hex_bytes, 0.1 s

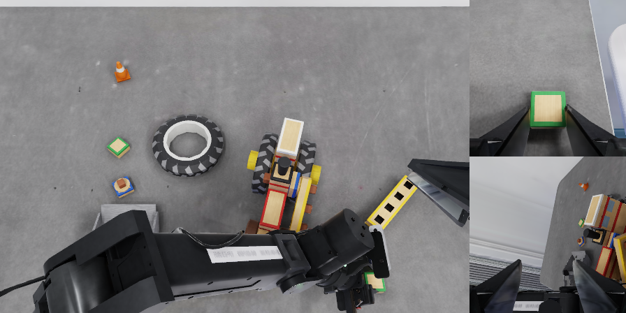R 212 413 225, -83 20 52, 35 91 20, 46. L 232 696 177, 71 70 1, 1 1 -100, 31. Camera 716, 1 86 51, 100 -1 0

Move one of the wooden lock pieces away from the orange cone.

8008008008008008007B48198007FB80580A802FFF
